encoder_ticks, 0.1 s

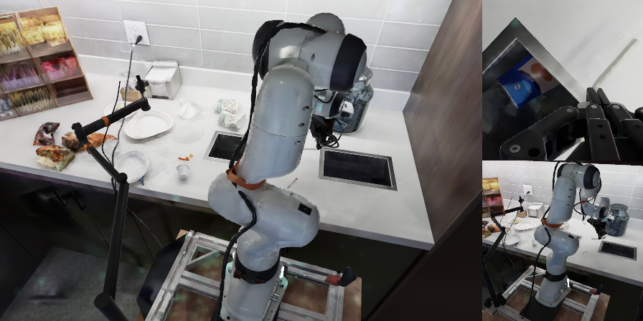R joints -11 18 0 -127 -1 147 28, 548 -109 67, 2 -2 -100, 63 78 0, 4. Camera -397 -75 877, 68 21 -71, 29 -96 0
1928,2255,2043,605,2041,3717,2370,4

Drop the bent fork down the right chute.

1871,2253,2045,623,2059,3682,2245,0
